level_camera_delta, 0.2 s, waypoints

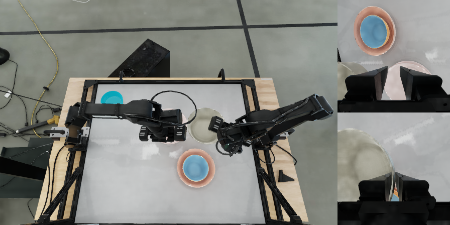R 229 827 288, -24 92 30, 90 33 -29, 4. L -7 801 239, 32 94 -14, -94 33 10, 22. Camera 1008, -1 91 42, 100 1 0

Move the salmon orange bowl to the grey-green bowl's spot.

R500500500500500500496 L533565485531517499499
